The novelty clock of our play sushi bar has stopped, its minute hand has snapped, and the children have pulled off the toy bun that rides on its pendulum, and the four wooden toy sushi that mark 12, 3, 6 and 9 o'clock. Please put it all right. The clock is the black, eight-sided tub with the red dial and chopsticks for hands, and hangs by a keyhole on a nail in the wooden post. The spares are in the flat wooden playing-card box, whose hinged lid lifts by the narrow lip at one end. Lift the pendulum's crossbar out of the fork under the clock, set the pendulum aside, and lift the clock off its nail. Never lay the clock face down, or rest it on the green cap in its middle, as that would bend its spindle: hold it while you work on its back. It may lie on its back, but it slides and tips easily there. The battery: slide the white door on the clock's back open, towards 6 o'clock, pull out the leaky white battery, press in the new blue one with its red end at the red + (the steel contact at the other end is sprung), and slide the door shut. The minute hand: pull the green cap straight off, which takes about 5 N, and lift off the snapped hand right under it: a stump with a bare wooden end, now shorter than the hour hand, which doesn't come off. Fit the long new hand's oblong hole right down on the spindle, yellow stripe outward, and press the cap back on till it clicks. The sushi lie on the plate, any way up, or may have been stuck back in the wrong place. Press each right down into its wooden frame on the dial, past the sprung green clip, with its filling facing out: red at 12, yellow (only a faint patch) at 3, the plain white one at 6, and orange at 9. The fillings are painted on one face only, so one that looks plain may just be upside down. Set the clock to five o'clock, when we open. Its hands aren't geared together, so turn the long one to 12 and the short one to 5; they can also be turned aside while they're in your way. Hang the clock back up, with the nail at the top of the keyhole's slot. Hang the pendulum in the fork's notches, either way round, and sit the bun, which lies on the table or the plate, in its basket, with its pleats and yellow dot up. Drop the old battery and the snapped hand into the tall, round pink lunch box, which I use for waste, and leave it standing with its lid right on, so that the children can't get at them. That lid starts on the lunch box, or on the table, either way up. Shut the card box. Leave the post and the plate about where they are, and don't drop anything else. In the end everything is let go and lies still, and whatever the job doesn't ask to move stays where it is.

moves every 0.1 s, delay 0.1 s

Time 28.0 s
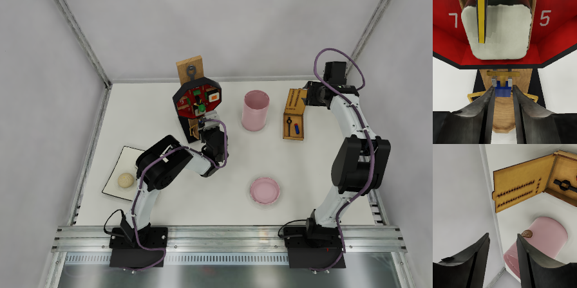C560 R580697414508575565490566425031 L478715398463501593593503537020

L500494499
L500495499
L500494499
L500495499
L500495499
L500495499
L500495499
L500495499
L500495499
L500495500
L500495500
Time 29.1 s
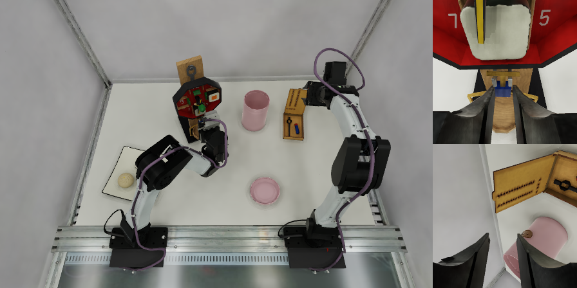C560 R580697414508575565490566425031 L478715398463502593593505537020

L501495500
L501495500
L501495500502501498490
L501495500502501498490
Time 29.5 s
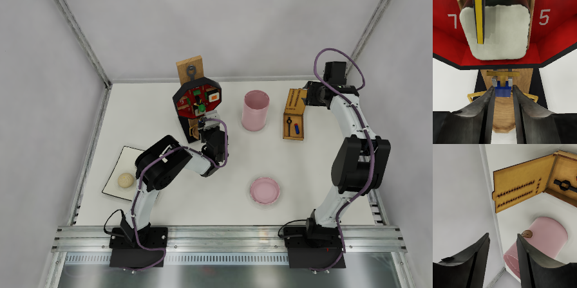C560 R580697414508575565490566425031 L478715398463502593593505537020

L501495500502501498490
L501495500502501498490
L501495500502501498490
L501495500502501498490
L501495500502501498490
L501495500502501498490
L500495500
L500495500
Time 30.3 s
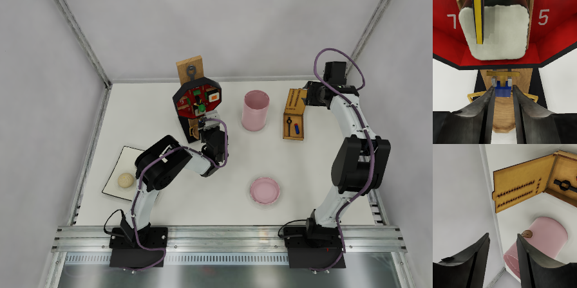C560 R580697414508575565490566425031 L478715398463502593593505537020

L500496500
L500497500
hold
hold
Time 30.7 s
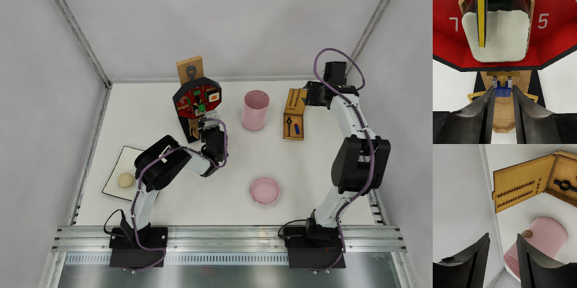C560 R580697414508575565490566425031 L478714398464501593593504536020

L501497499
L502497497
L503495495
L504495494
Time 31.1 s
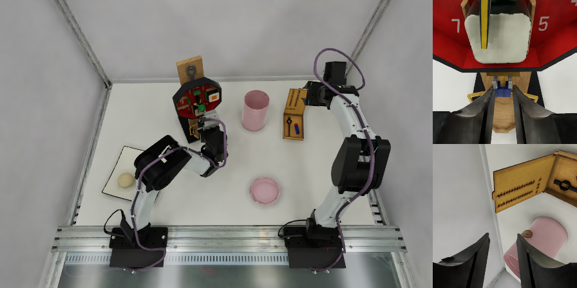C560 R580697414508575565490566425031 L478714398464501593593503536020

L504495495
L502495496
L502496497
L502496497
L502496497
L502496497
L502496497
L502496497
L502496497
L502496497
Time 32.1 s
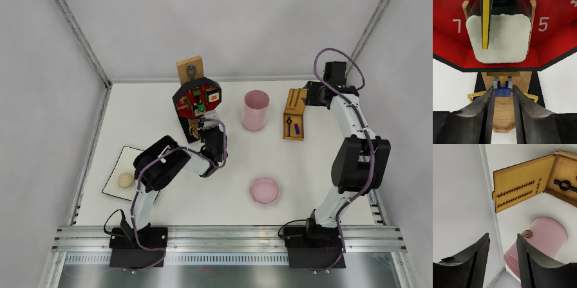C560 R580697414508575565490566425031 L478713398464501593593503536020

L501497498
hold
hold
hold
